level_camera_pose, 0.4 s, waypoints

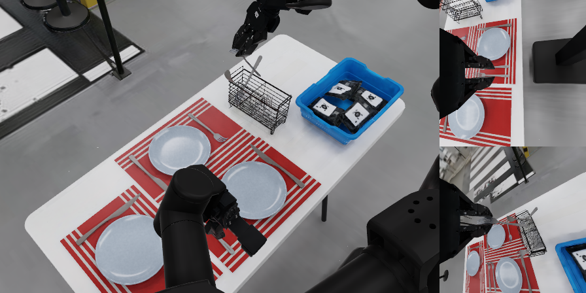R 49 755 901, -45 89 7, 36 25 -90, 21. L 4 921 427, 10 98 17, -71 19 -68, 23. Camera 1059, -1 80 59, 100 1 0
R512689475455589507536525410021 L501730357510598517429519432023

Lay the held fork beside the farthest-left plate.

R513684471450586494531511406000 L504729368541590514459532414024
